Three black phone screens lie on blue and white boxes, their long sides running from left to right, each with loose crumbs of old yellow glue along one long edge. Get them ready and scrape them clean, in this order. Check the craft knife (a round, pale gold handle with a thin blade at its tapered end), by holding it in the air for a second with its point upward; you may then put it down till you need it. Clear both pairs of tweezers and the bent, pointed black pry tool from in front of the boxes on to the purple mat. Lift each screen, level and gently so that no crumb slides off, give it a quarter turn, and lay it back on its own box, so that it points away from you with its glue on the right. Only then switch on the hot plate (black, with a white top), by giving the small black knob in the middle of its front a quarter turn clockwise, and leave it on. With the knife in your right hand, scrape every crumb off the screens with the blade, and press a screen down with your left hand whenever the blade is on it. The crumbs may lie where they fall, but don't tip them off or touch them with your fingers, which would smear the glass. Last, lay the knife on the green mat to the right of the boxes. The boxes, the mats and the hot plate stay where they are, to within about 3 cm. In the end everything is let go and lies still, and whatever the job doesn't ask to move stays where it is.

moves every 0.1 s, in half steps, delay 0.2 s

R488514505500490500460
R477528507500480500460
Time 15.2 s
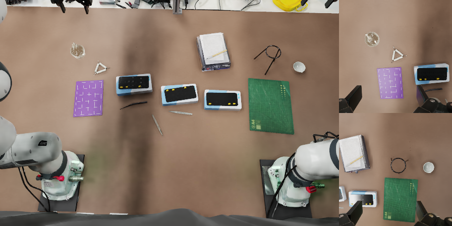C569 R641664416493600502600507495087e645612296 L410681425494600496600506499088e384614312

R459550514502464499460
R446566520502454499460
R455556515502464499475
R453558516503462497484
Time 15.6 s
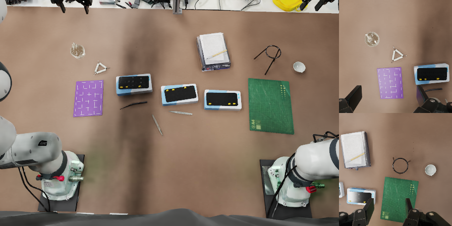C569 R637669417494600501599506509045e644612298 L410681425494600496600506499088e384614312

R453558516504458499500
R465544511504466499500
R461550512503462497500
R455556515503456497500
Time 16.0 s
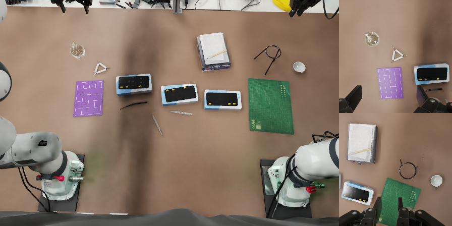C569 R629678420494600499596506528030e643613300 L410681425494600496600506499088e384614312

R465544514503464497500
R459552517505462496500
R456558519505456496500
R468546514505464496500
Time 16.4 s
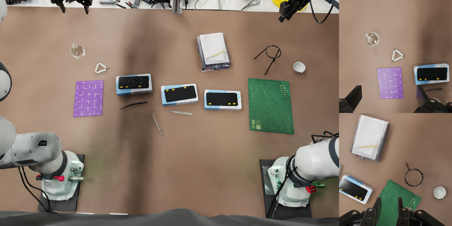C569 R624685421493600499590507544030e642613302 L410681425494600496600506499088e384614312

R463552515505462496500
R460558518505456496500
R470544515505464496500
R465552517505462493500
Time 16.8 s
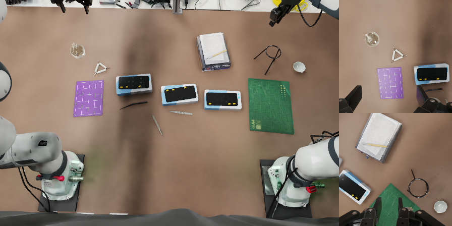C569 R617693423493600498580507560030e641615306 L410681425494600496600506499088e384614312

R462558520505456493500
R469544516505464493500
R465552517505462493500
R460558521505456493500
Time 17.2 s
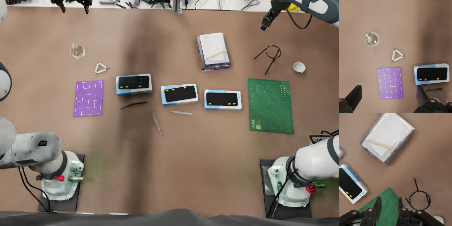C569 R610701425494600498566506575030e639616309 L410681425494600496600506499088e384614312

R470544517505464496500
R464552520505460496500
R460556521506456495500
R470542520506464495500
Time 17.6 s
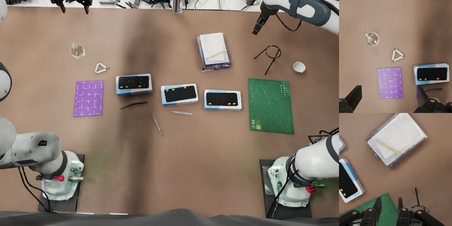C569 R604709426495600497551505586030e638618314 L410681425494600496600506499088e384614312

R463550521505462493500
R457556524505456493500
R467542523505464496500
R460548527505460496500
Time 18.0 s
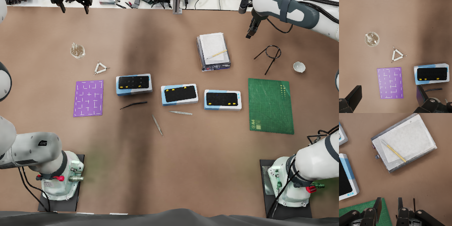C569 R598717428496600498534504594030e636621318 L410681425494600496600506499088e384614312

R456552532505456496500
R465538530505464496500
R456546532505462496500
R453554535506456495500
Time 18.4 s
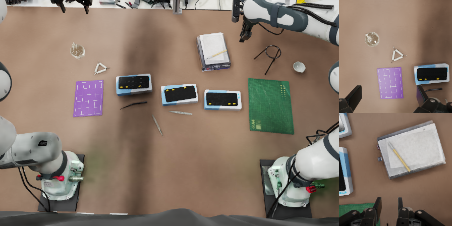C569 R592725429497600497515503599030e634624322 L410681425494600496600506499088e384614312

R462540532505464496500
R456548532505460496500
R450554534505456496500
R462540532506464498500
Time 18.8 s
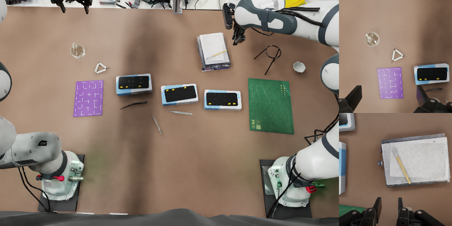C569 R586733431498600497496503600030e632628327 L410681425494600496600506499088e384614312

R455548533506462498500
R452554536506456498500
R461542531505464496500
R462552530505468496500
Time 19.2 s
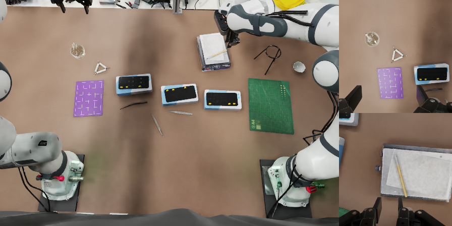C569 R580740433498600498477502597030e630632332 L410681425494600496600506499088e384614312

R469554529506474498500
R474552528506476498500
R481550524504484499500
R487542522503488497500
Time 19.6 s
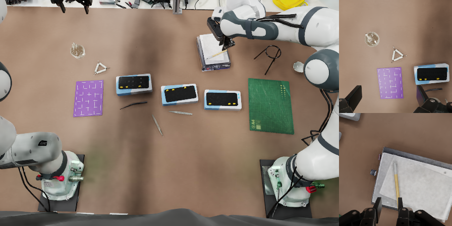C569 R574749434499600498462501593030e628637337 L410681425494600496600506499088e384614312

R491534521504492499500
R493528519506494498500
R494522518506494498500
R496514517505494496500
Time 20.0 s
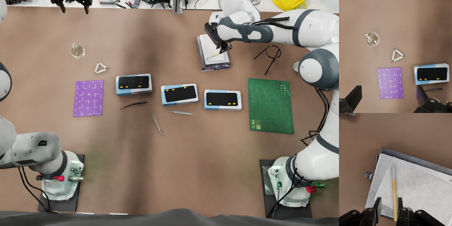C569 R573756435499600498458501591030e627641340 L410681425494600496600506499088e384614312

R497512515505496496500
R496512517504496499500
R496514517504496499500
R497514515506496498500
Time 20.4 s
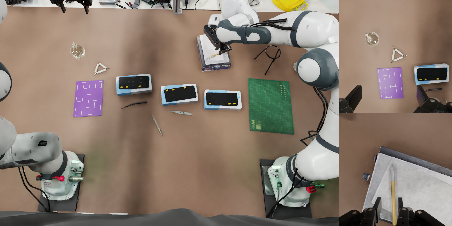C569 R573759435499600498457501590030e626643341 L410681425494600496600506499088e384614312

R499510517505496496500
R500506516505496496500
R499500517
R499498517
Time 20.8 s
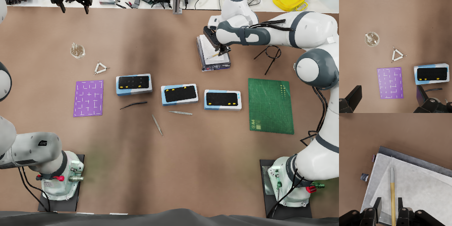C569 R573761435499600498457501590030e626644341 L410681425494600496600506499088e384614312

R497498515
R497498515
R498500513
R499500508
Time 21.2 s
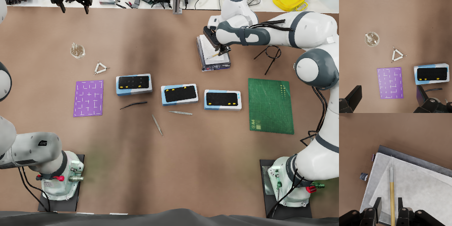C569 R572761436500600499456501590030e626644342 L410681425494600496600506499088e384614312

R502502506
hold
hold
hold
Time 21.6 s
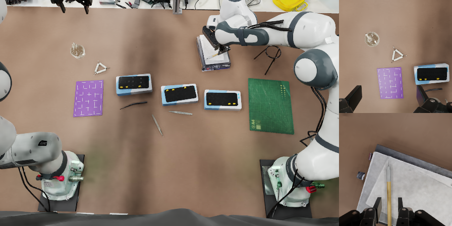C569 R572761437500600500455500589030e626645342 L410681425494600496600506499088e384614312

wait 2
R497504500
R494510502
R494512502
R494516505500498500500
R495518507
R497514505
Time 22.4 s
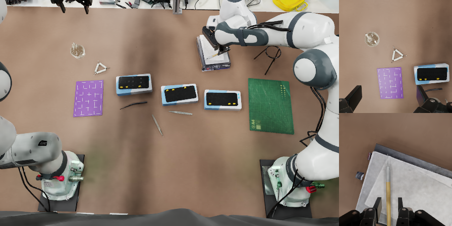C569 R572762437501600500455500589030e625645342 L410681425494600496600506499088e384614312

R497512505
R498510504
R498510504
R498510501
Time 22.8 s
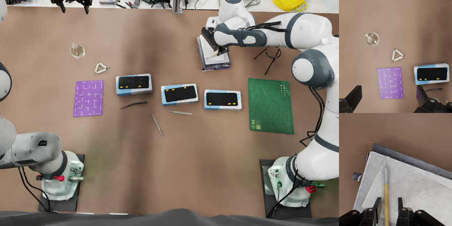C569 R572764438501600500455500589030e625647343 L410681425494600496600506499088e384614312

R498510501
R498510501
R498510501
R500510503
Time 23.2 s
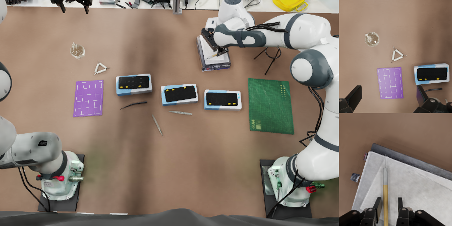C569 R571765438501600500454500589030e625647344 L410681425494600496600506499088e384614312

R501510502
R501512502
R500516500
R500518500
R500520500
R500524500
R502526499
R500500500
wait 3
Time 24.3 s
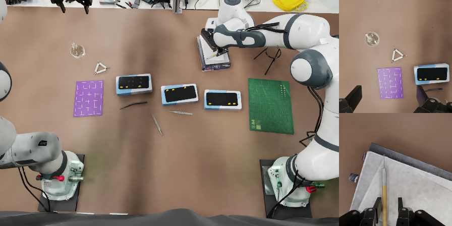C569 R571766438500600501454500589030e625648344 L410681425494600496600506499088e384614312

R500500500500500500470
R500500500500500500470
R500500500500500500472
R500502497500500500488
R500502497500500500493
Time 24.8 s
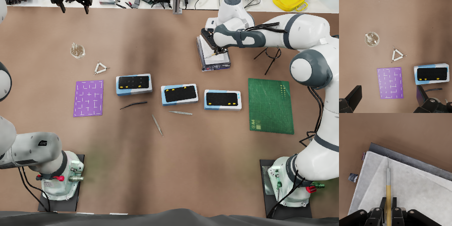C569 R571766438500600501454500589007e625648344 L410681425494600496600506499088e384614312

R502502499500500500493
R500502497500500500493
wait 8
R500476497498500501493
R497450497498500504493
R486432493491502518493
R478418490485502531493
R472414482478504545493
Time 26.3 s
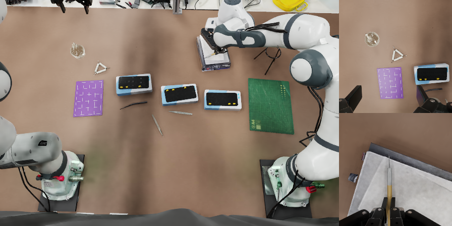C569 R571765439500600501454499589007e625648344 L410681425494600496600506499088e384614312

R472418482476504552493
R470424481476504555493
R465428480474504556493
R459430477476502558493
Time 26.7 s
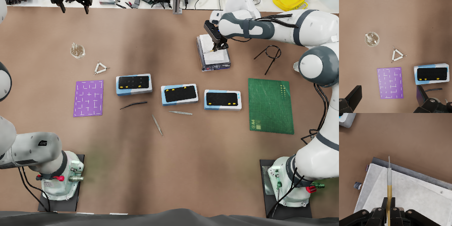C569 R567757438482598493457498590007e631646344 L410681425494600496600506499088e384614312

R453432479476502558493
R450436482475502560493
R450438485475502560493
R450436487477504562493
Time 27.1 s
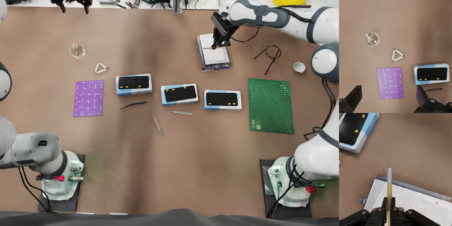C569 R563750435459590484459498591007e639646345 L410681425494600496600506499088e384614312

R449432493477504562493
R449428496476504565493
R451424497476504565493
R452422502478504566493
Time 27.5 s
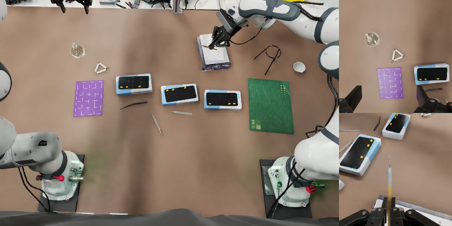C569 R558745431438575475462499592007e646649348 L410681425494600496600506499088e384614312

R453420503479506565493
R454416505479506565493
R454414505478506566493
R457412505479506568493
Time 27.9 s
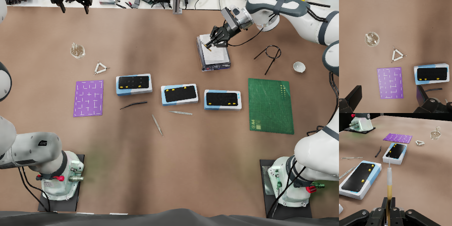C569 R551739429420551469464501593007e653656351 L410681425494600496600506499088e384614312

R460410508479508568493
R468418512482508560493
R478422514486508551493
R486432517493506538493
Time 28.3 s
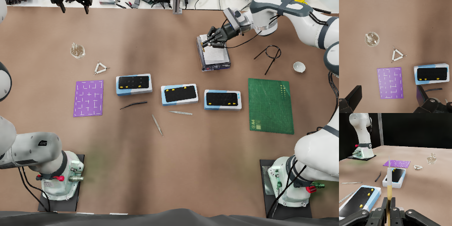C569 R545733427409526466466503594007e657664353 L410681425494600496600506499088e384614312

R493436519498504528493
R498440520501504523493
R501442520501504520493
R501444520500504518493
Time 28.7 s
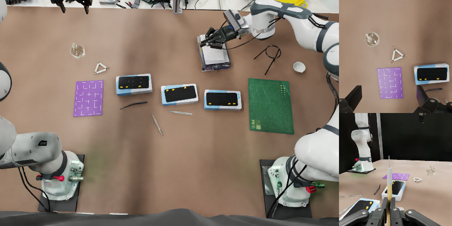C569 R543732426407517466466504594007e659668355 L410681425494600496600506499088e384614312

R501448517500504518493
R503458516500504516493
R503474510501504510493
R501488504500502506493
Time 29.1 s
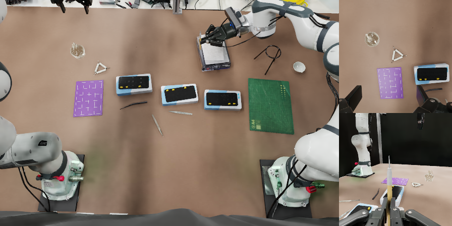C569 R543727428406512467467502594007e659669355 L410681425494600496600506499088e384614312

hold
R497502497
R497502497
hold
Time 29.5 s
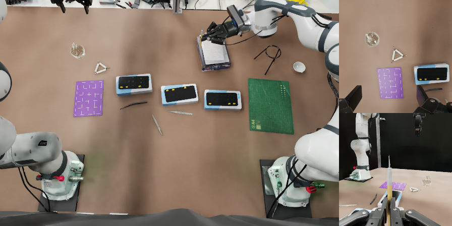C569 R544724429406508468468500595007e660669355 L410681425494600496600506499088e384614312

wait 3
R496508498499504490493
R492514497497510481493
R485526495494518468493 L513520484500510500460
R480532486491522455493 L524538469500520500460
R483532477490522451493 L536558453500530497460
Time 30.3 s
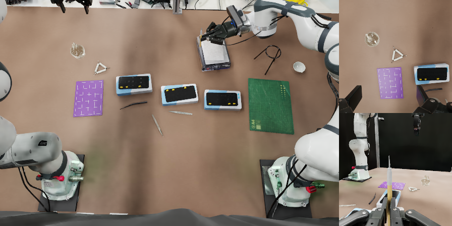C569 R543726431405510472472502596007e660667354 L410681425494600496600506499088e384614311

R488528473491520450493 L545566438500534497464
R496526474493520451493 L547566429500536497479
R506522479494514463493 L533542440502526499489
R510526484494514463493 L533540440503526497500
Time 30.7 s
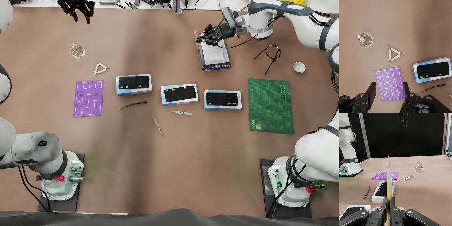C569 R538729430405524479481510598007e658661352 L415690421494600496599505485043e385613309

R510528487494516463493 L535542439502528496500
R507530489495520460493 L541554434502534493500
R505522488496516467493 L531542444502526496500
R507520486496516464493 L533544443502526496500
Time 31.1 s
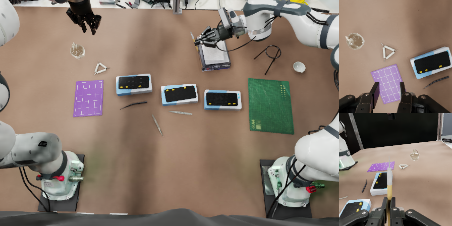C569 R537732428408536484489515598007e655653349 L420698415494600497596505471037e386612304

R508520488496516464493 L536546440502528496500
R508522491495520460493 L543554437500534494500
R511516491497516466493 L534540447502526496500
R509516489499516464493 L534542445502526496500
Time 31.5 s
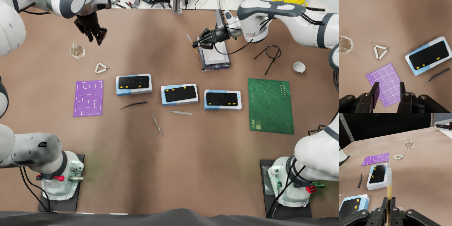C569 R535735427412547489498519598007e650648347 L425706408494600497591504458037e388611300

R512516490497516463493 L536544443502528496500
R513520491496518459493 L541552437500532494500
R516516491499512464493 L531538447500524494500
R515514493500512463493 L533542446500526494500
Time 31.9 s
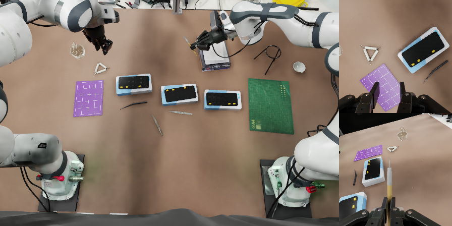C569 R533738427418556493508523597007e645644344 L431714402494600498584504446037e388611298

R515514493500514463493 L534544445502530496500
R516518494499516459493 L541552437502534496500
R518512493501512465493 L533538446502526496500
R516510494501514465493 L533540446502526496500
